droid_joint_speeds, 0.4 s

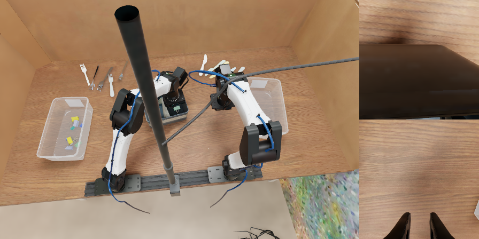R joints 5 79 66 -68 1 5, 268 -232 164, 16 0 -99, 0 -100 0, 19. L joints -38 127 102 -54 -1 -49, 372 -36 55, 13 -9 -99, 19 -98 11, 41. Camera -188 -23 965, 46 -2 -89, -9 -100 -2

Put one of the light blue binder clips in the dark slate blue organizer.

[0.00, 0.00, 0.00, 0.00, 0.00, 0.00, 0.79, 0.03, -0.11, 0.46, -0.57, 0.00, -0.01, 0.56]
